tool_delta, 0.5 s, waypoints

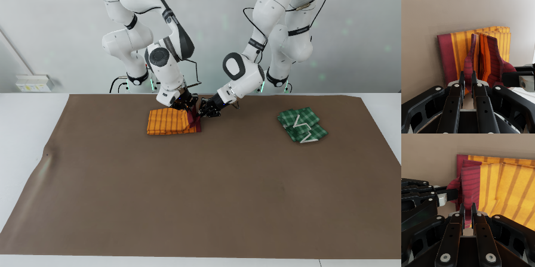R -51 782 701, 25 95 18, -95 27 -14, 12. L -3 825 702, -73 68 -9, -68 -73 4, 12. Camera 879, 0 81 59, 100 -1 0

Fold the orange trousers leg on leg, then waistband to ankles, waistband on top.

R500500500500500500517 L500500500500500500516
